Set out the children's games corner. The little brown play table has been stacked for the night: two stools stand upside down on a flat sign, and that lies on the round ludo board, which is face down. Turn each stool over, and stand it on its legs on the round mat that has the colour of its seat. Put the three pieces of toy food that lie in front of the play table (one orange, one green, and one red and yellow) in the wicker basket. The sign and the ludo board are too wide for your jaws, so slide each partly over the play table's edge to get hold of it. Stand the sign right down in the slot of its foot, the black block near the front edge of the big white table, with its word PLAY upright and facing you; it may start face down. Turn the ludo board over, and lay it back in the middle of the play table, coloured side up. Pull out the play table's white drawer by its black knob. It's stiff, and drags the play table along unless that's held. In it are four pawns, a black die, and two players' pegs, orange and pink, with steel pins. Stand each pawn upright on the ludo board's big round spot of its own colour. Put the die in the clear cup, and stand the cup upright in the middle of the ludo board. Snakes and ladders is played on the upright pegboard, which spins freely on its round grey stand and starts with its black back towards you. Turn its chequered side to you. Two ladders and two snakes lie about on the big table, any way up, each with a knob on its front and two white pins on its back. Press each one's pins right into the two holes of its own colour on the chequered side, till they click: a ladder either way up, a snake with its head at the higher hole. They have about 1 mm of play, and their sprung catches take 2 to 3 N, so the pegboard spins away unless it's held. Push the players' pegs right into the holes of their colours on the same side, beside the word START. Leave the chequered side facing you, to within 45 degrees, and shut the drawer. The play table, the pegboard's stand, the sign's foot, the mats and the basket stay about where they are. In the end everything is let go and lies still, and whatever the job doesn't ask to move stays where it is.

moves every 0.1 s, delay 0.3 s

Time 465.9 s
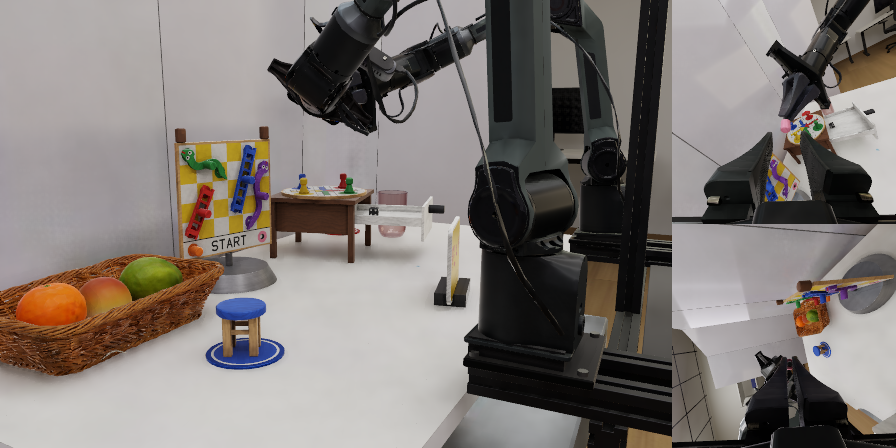C510 R493498507426529439527595513006 L493499496498509600586552497035

L499501508
L499501509
L500501510
L500501508
L500501505
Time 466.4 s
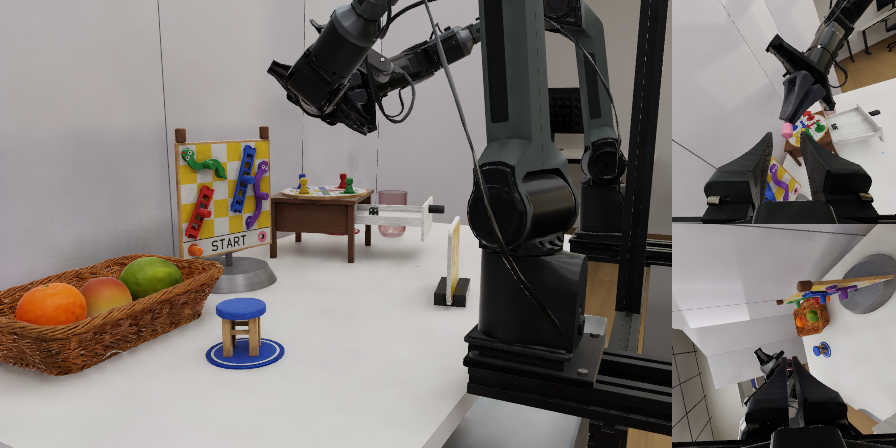C510 R493498507426529439527595513006 L492499500498509600586551497035

L500500503
L500500503
L500500502
L500500502500499500465
L500500502500499501465
L500500501500499501480
